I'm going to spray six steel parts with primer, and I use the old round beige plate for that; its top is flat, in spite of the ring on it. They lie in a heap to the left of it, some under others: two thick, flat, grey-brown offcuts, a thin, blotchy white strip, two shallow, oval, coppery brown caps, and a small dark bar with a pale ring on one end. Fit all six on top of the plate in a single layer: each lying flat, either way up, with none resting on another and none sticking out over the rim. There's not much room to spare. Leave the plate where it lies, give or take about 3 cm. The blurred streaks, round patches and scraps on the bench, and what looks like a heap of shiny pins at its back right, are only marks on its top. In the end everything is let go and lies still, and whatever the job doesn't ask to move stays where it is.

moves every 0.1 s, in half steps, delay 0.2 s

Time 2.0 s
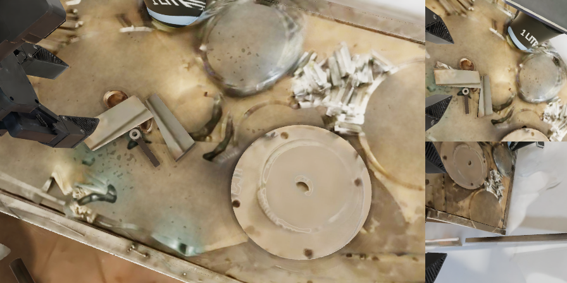C572 R541641244506560580600502491103e488597124 L440658309527593524549508413074e353604280

L498496513
L498498508
hold
hold
hold
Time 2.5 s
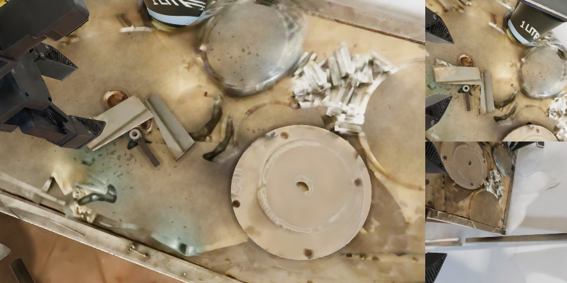C572 R541641244506560580600502491103e488597124 L442658309524595520546507411074e355599285

L507530501506500494474
L515558499511502487474
L512544480502504490480
L510546476499502494493e477502483
L515558494507502492500e473496483
L502542490505504497500
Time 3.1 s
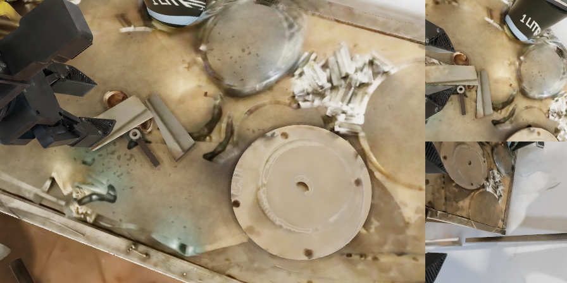C572 R541641244506560580600502491103e488597124 L444666309530592525546509412049e353605279

L496528484
L500524496
L497522495
L497516495
L498508496498500501473
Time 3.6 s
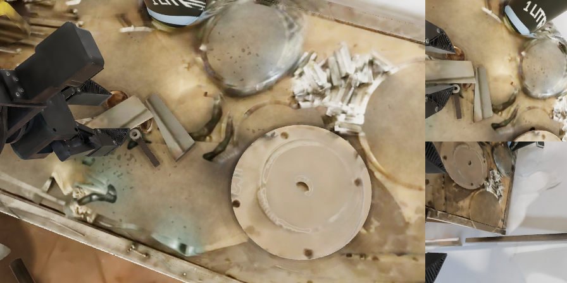C572 R541641244506560580600502491103e488597124 L445675309533590528545511411048e350605277

L498504496498498501473
L501502497500500500480
L502502499499500498486e496492505
L501502497499500498486e496492505
L496502497500500500486
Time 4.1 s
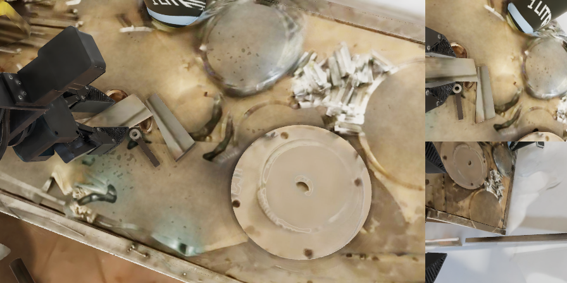C572 R541641244506560580600502491103e488597124 L445676309533590528545511411036e350605277

L497488499
L499476498
L504448503
L504426507
L505448513
